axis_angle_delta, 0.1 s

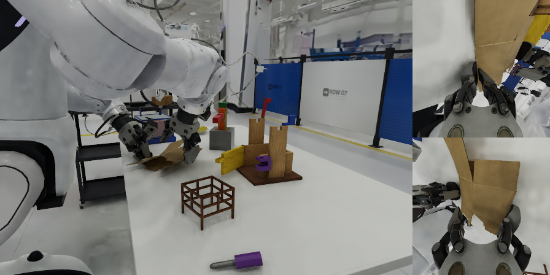R 331 -32 48, -18 44 -88, 64 -62 -45, 98. L 260 53 11, 50 -55 -67, 45 -50 74, 0. Camera 161 -746 267, 33 91 -24, 94 -34 0

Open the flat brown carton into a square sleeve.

right position: -1.0 1.0 1.2; rotation: 0.55 0.17 0.82 1.2; gripper: 9.7
left position: 0.0 0.0 0.0; rotation: 0.29 0.21 -0.93 0.1
